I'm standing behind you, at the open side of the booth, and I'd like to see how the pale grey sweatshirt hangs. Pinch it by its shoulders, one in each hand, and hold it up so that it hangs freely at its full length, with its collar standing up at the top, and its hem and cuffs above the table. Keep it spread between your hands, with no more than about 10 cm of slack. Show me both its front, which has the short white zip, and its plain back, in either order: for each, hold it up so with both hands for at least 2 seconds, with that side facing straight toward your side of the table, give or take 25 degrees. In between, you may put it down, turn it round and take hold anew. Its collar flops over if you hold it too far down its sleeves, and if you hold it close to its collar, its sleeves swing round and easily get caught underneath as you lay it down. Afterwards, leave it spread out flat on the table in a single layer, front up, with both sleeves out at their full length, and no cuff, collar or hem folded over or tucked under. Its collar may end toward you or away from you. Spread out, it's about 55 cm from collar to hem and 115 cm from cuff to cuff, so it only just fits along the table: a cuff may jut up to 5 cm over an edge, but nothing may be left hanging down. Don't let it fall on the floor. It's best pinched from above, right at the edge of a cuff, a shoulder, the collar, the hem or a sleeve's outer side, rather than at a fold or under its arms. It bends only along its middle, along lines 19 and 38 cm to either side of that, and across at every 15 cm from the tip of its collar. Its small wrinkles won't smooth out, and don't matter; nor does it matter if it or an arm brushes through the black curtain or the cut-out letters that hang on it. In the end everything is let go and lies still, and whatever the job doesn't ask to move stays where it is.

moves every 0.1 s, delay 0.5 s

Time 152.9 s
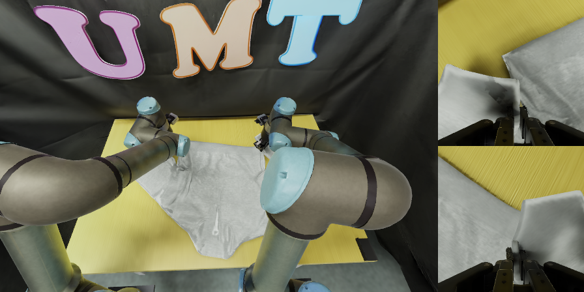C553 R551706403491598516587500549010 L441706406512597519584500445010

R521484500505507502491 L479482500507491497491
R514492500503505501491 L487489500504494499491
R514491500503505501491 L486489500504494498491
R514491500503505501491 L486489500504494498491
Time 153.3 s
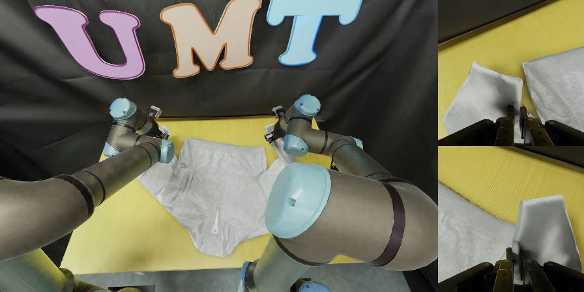C553 R560690403486593533592500540009 L432690405519590539590500456009

R514491500503505501491 L485489500504494498491
R509494500502503501491 L490492500503496499491
R509495500502503500491 L490492500503495500491
R511495500501504501491 L489494500503494500491
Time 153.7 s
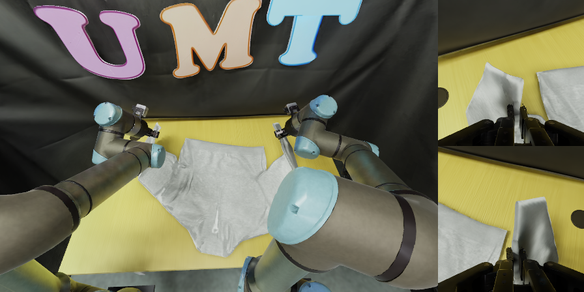C553 R568684403487591540595500531009 L424684405517586548594500466009

R516494500502505501491 L485492500503493499491
R516494500502505501491 L485492500503493499491
R515494500502505500491 L484492500503493499491
R513495500501505500491 L486493500503493499491
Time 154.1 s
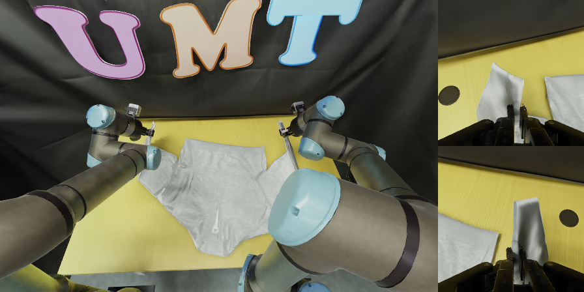C553 R573681403488589543597500526009 L420681405515584553596500473009

R514496500501505500491 L485494500502493499491
R515496500501506500491 L485494500502493500491
R517496501502506500491 L484495500502492500491
R517497500501506499491 L484495500502492500491
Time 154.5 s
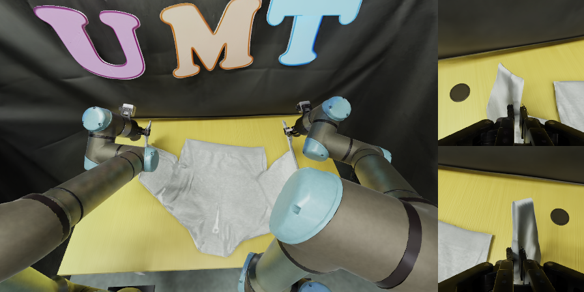C553 R578680404490588546598500521009 L415680405511582556598500481009

R517497500501506499491 L484495500502491500491
R511499500500504500491 L488495500501494500491
R512499501501504502491 L488497500501495499491
R513500501500503503491 L487498501500496498491
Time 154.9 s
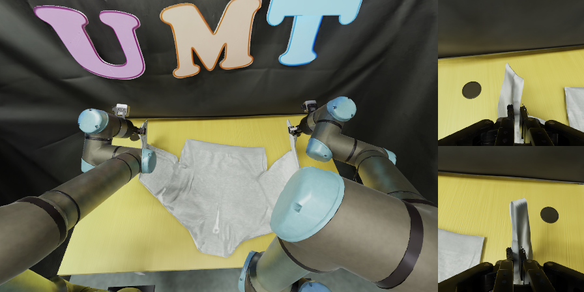C553 R583678404493588547599500514009 L409678404506581559599500489009

R516500500500504503491 L484497501501495497491
R515500501500503503491 L486498501500495497491
R515502500500503504491 L486500500500495496491
R516503501500503504491 L485501500500495496491
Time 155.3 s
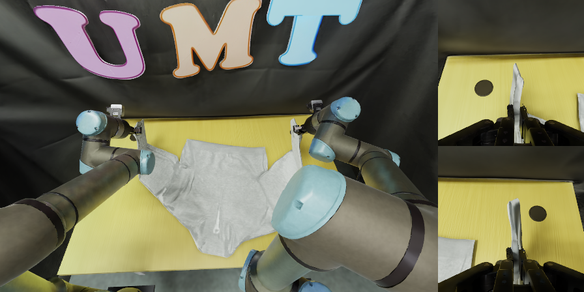C553 R588677404497587549600499507009 L404678404500580560600501499009

R516503500499504504491 L484502500500495496491
R516503501499504503491 L484501501500495497491
R516503501499504504491 L485501501499494497491
R516504501499504504491 L484501501499494497491
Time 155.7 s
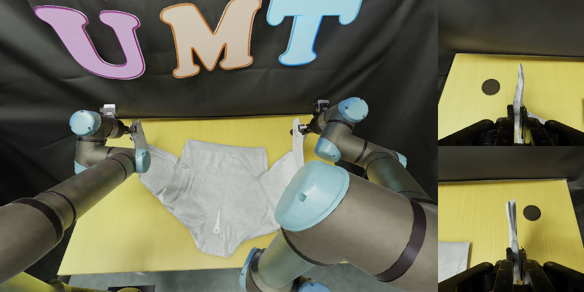C553 R594677404496587549600503503009 L398677404499580560600498504009

R511502500500503503491 L489500501500496497491
R511504500499502503492 L489502501500497497491
R511505500499502503491 L489504501500497496491
R515507501499503505491 L485506500499496496491
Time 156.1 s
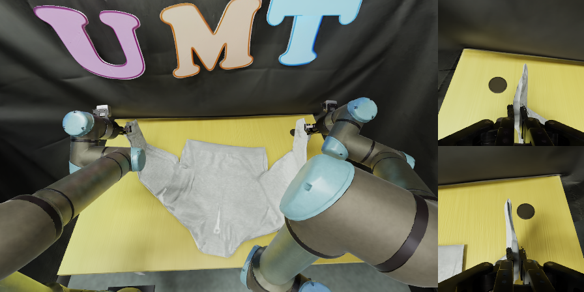C553 R599678404495587549600507499009 L393678404499580560599494510009

R514507500499503505491 L485506500499496495491
R515507501499503505491 L486504501499496495491
R515507500499502505491 L486505501499496495491
R511505501499502504491 L490503501499497497491
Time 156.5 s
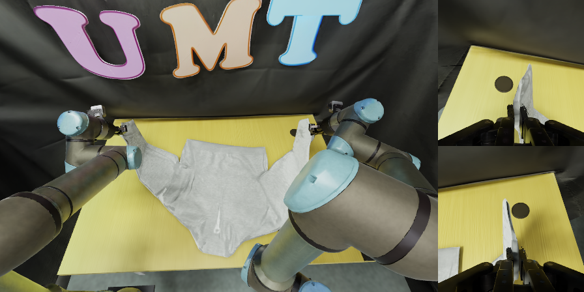C553 R604679404493587549599510495009 L388679404498580559598491516009

R510507500499502504491 L490505501499497496491
R509509501499502504491 L490507501499497495491
R512512500498502505492 L487510501498497494491
R512511501498502506492 L488510501498497494491
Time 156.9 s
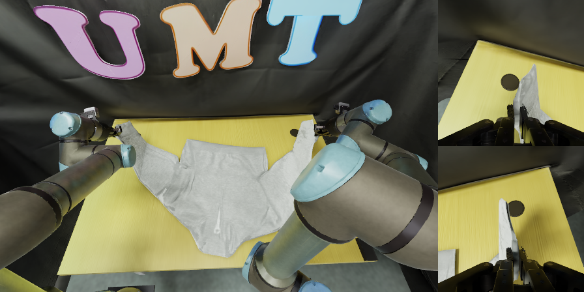C553 R610682405490588547598517491009 L382682403500581558597485521009

R512511500498502506492 L488509501498497494491
R512511500499502506492 L488509500499497494491
R509508500499501504492 L491506501499498496491
R508509501499501504492 L493508501499498496491
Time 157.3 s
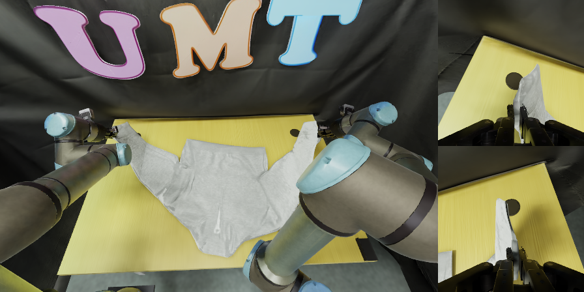C553 R613684405487588547597521488009 L379684403502582557595481525009

R507511501499501505492 L493509501499498495491
R509514500498502506492 L491513500499498493491
R509514500498502506492 L491512501499498493491
R509514500498502506492 L491512501498498494491
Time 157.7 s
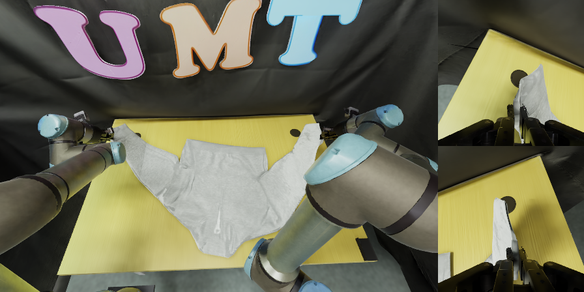C553 R618688405482587545595528485009 L374688403506583555592474529009

R509514500498502506492 L491511501498498494491
R506511500499501505492 L493508501499498495491
R505511500498501504492 L495509501499498495491
R504513500498501505492 L496511501498498495491
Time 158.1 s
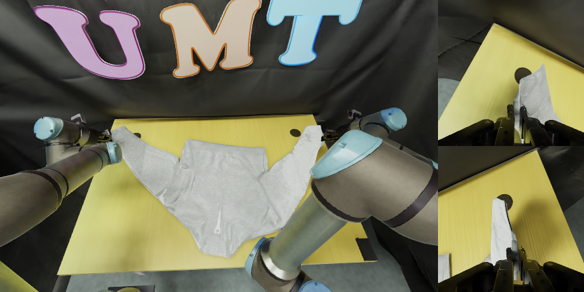C553 R621691405478587544593532483009 L371692403509584554590470531009

R505516500497502506492 L494514501498498494491
R505517500498502506492 L494514501498498493491
R504517500497502506492 L494514501498498493491
R504517500497501506492 L495514501497498493491
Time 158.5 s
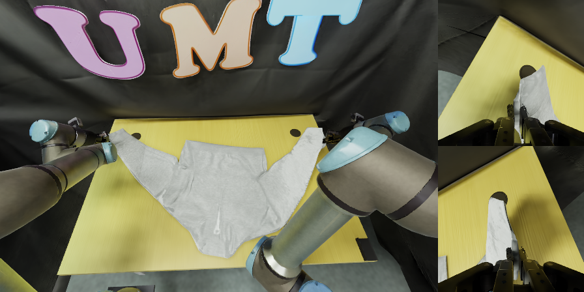C553 R624696405473586543590538480009 L368696403515584552586463534009

R501512500498501505492 L498510501498499495491
R499514499498501505492 L500511501498499495491
R498516499497501505492 L501513501497499495491
R499520499495501506492 L501517500496499494491
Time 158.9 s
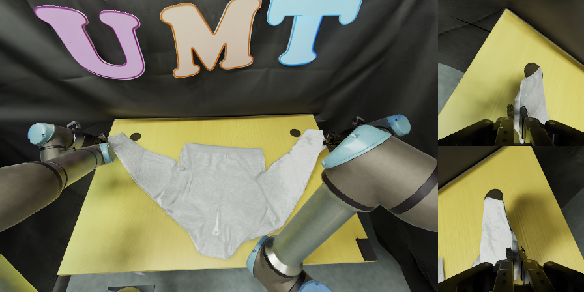C553 R627701406469586541587543477009 L366701403520584551583458538010

R502517500496501504491 L498515501496498494491
R502515500496501504492 L498513501497498495491
R501515500497501504492 L498512501497498495491
R502513500497501504492 L498510500497499496491
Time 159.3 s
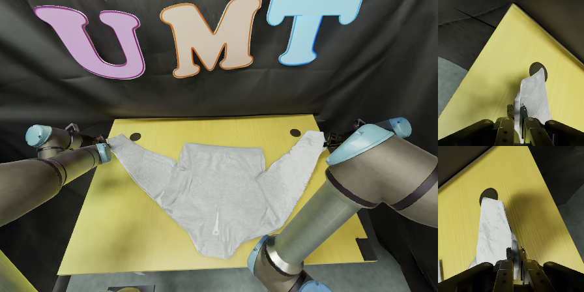C553 R628705406465585540585547475009 L364705403524584549579454540010

R501512499497501503492 L498510501497499496491
R501511499497501502492 L499509501497499497491
R500510499497501502492 L500508501498499497491
R499509500 L500507501498499497491
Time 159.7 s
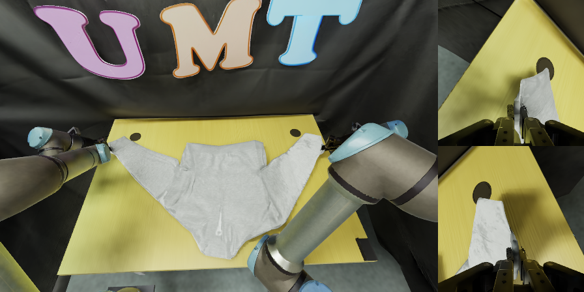C553 R629711406461585536582550471009 L363711403529584546575451544010

R499508500498500502492 L500506501498499498491
R499508500 L500506501497499498491
R499507500497500501492 L500505500
R499507500 L500505501498500498491
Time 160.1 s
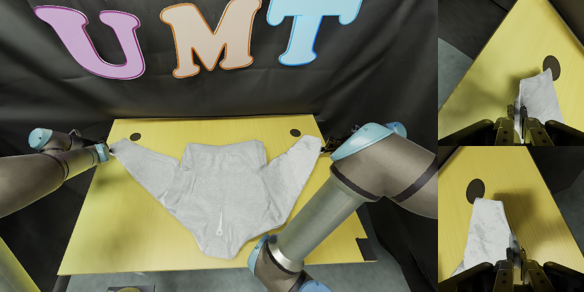C553 R629715406458585534580552468009 L363715403532585543572449547010

R499506500498500501492 L500504501
R499506500 L500504501
R499504500499500501492 L500503500499500499491
R500504500 L500503501
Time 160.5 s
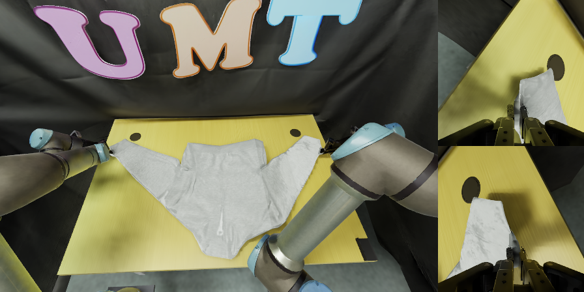C553 R629717406457585532579552467009 L363717403533585541571449549010

R500504500498501501492 L500503501
R499504500 L500503501499500499491
R499504500 L500502501
R499504500 L501502501499499499491
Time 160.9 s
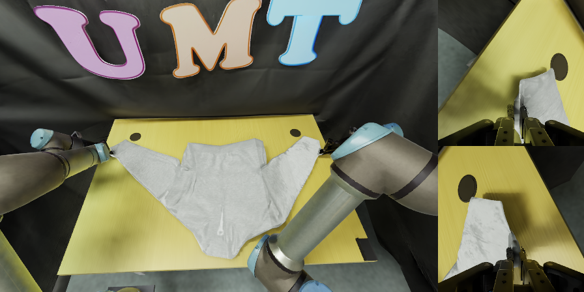C553 R629719406457585530578552466009 L363719403535585540570448550009

R499505500499500501492 L501502501
R499504500 L500502501499499499491
R499504500 L500503500
R499504500499500501492 L500503500498500499491
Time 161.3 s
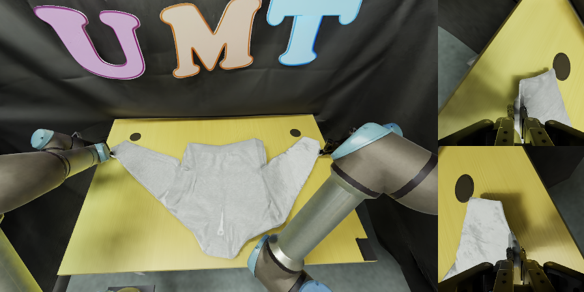C553 R630720406456585529578552464009 L362720403536585539569448550009

R499504500 L501502500
R499504500498500501492 L501503501
R499503500 L500502501499500499491
R499503500
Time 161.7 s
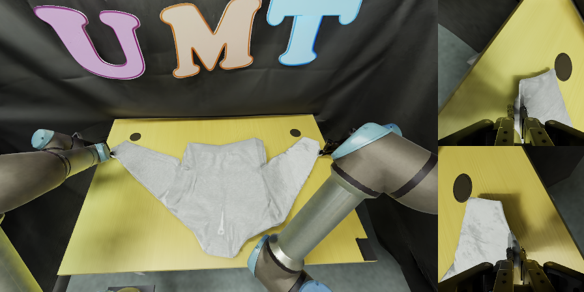C553 R630721406456585529577552464009 L362721403536585538568448551009

R499502499
R499501499
hold
hold
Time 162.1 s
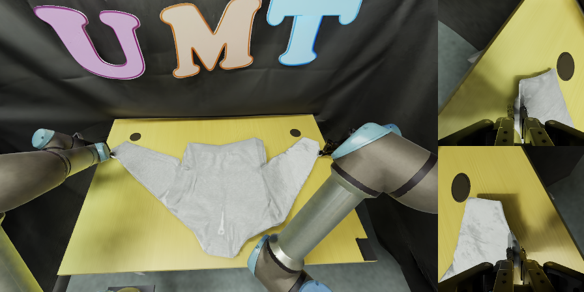C553 R630722406455585528577552463009 L362722403537585537568448552009

R499500500500500500535 L501499501501500500535
R499500500500500500535 L501500500500500500535
R500500500500500500535 L500500500500500500535
R501500501500500500523 L500500499500500500523
R501499501500500500510 L500499500500500500510
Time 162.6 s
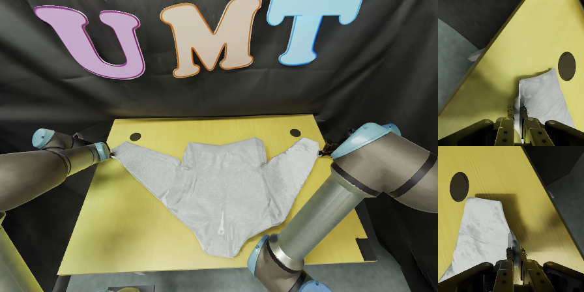C553 R630722406455585527577552463009 L362722403537585536568448553009

R500500500
hold
hold
hold
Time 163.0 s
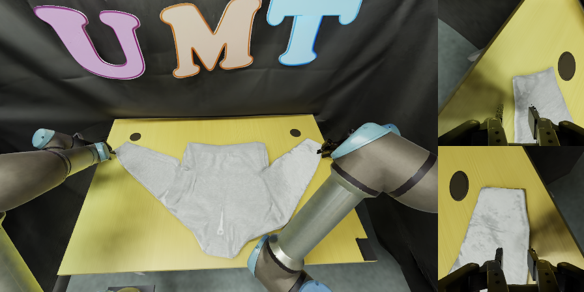C553 R629722406455585527577552463039 L362722403537585536568448553039

hold
hold
hold
hold
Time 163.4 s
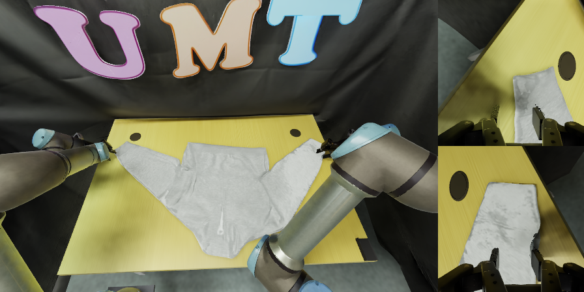C553 R629723406455585527577552463044 L363722403537585536567448553044

hold
R502489499 L498490499
R504479498 L497480497
R507462497 L494463495
R509455496 L493455494
R510446495 L492446493
R510444494 L492444493
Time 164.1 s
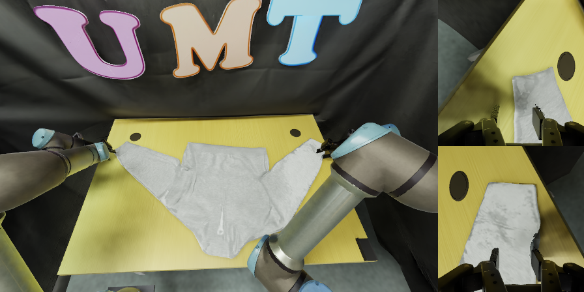C553 R629722406455585527577552463044 L362722403537585536567448553044

R510444494 L492445492
R510447494 L492448493
R507468496 L495468495
R503486498 L497485499
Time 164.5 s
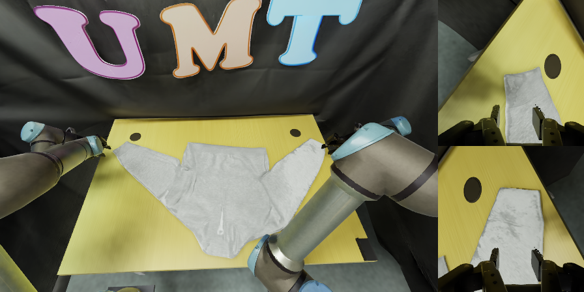C553 R631712405455585527577552463044 L361711401537585536567448553044

hold
hold
hold
hold
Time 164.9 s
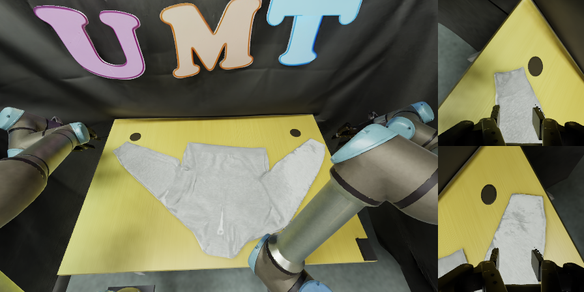C553 R635692403455585527577552463044 L358692398537585536567448553044

hold
hold
hold
hold
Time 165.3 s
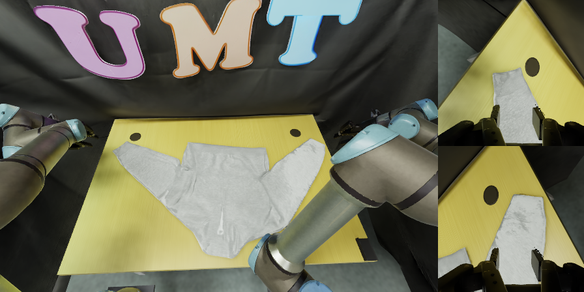C553 R635689402455585527577552463044 L358688398537585536568448553044

hold
hold
hold
hold
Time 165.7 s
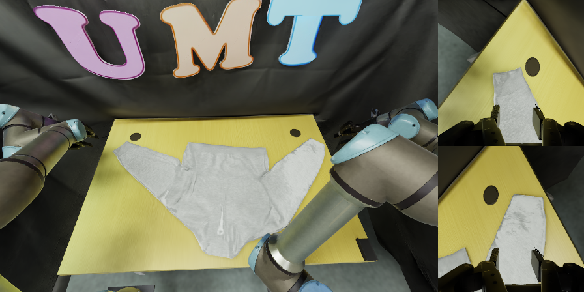C553 R635689402455585527577552463044 L358688398537585536567448553044

hold
hold
hold
hold
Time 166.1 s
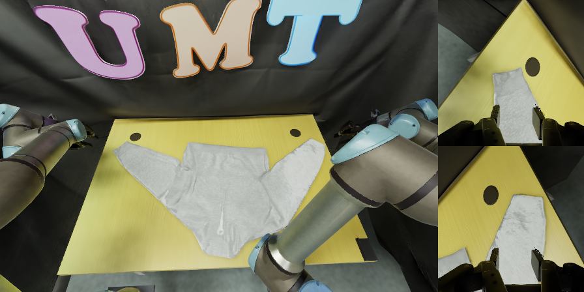C553 R635689402455585527577552463044 L358688398537585536567448553044

done
